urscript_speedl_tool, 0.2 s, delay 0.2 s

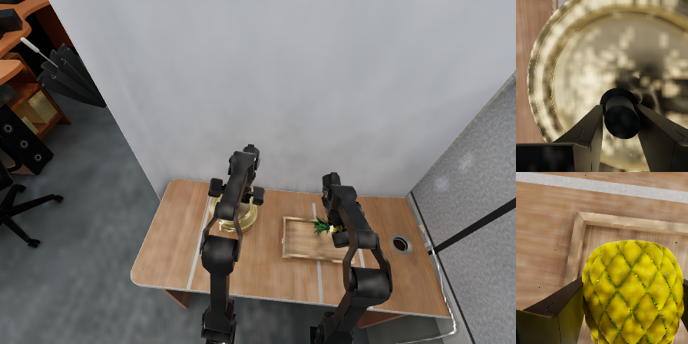R 310 792 381, 36 93 5, 8 2 -100, 50. L -73 741 452, -28 96 8, 96 29 -2, 18. Camera 880, 2 78 62, 100 -3 0

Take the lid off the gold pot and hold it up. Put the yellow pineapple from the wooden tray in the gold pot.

speedl(in_tool([-0.145, -0.177, -0.127, 0.34, -0.03, -1.03]), a=5) # right
rq_move(230) # right
speedl(in_tool([-0.051, -0.243, 0.066, 0.05, -0.22, -0.69]), a=5) # left
rq_move(255) # left
